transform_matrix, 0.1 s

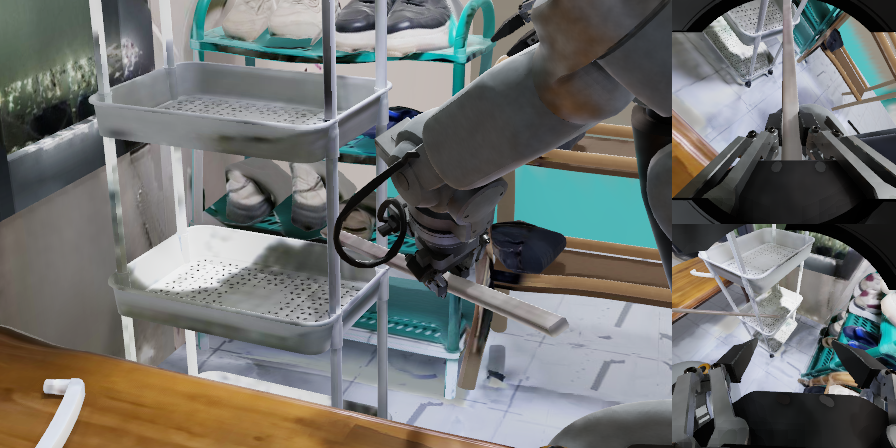R 292 -450 361, 74 30 -60, 38 -92 1, 98. L 262 106 203, 8 -66 -75, -68 -58 44, 20. Camera 72 1229 736, 26 -89 -37, -96 -28 0
right matrix: 0.552 0.381 0.741 0.292 0.235 -0.925 0.300 -0.450 0.800 0.008 -0.600 0.361; gripper: 0.098
left matrix: 0.728 -0.681 0.078 0.262 -0.476 -0.584 -0.657 0.106 0.493 0.441 -0.750 0.203; gripper: 0.020

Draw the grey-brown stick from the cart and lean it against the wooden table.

left matrix: 0.689 -0.723 0.051 0.265 -0.539 -0.558 -0.631 0.134 0.485 0.407 -0.774 0.222; gripper: 0.000
